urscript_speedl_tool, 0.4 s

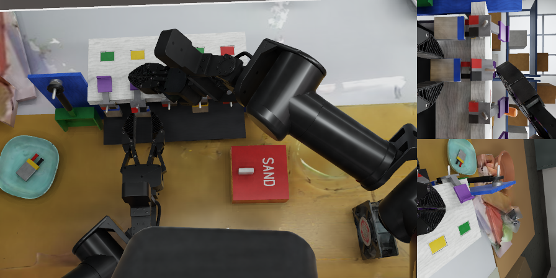R -142 858 367, -79 56 25, 30 -1 96, 0. L -140 963 317, -4 2 100, 100 0 4, 33. Camera 1104, 0 96 27, 100 0 0

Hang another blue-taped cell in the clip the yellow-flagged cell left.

speedl(in_tool([0.000, 0.000, 0.000, 0.00, 0.00, 0.00]), a=5) # right
rq_move(255) # right
speedl(in_tool([0.014, -0.001, 0.001, 0.00, 0.00, 0.00]), a=5) # left
rq_move(255) # left
